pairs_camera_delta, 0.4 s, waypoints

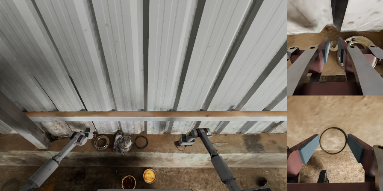R 283 378 1028, 0 53 85, 100 -1 0, 59. L -394 314 1060, 1 30 95, 100 1 -1, 18. Base. Camera 1039, -1 -70 -71

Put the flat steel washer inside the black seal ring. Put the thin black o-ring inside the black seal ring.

R: position x=-9 y=-1 z=+1 rotation rx=+0.0 ry=-0.3 rz=-0.3 grip=-4 | L: position x=+19 y=-4 z=-6 rotation rx=+0.1 ry=+0.4 rz=+0.5 grip=-5 | base forward=+0 left=+0 turn_left=+0.0
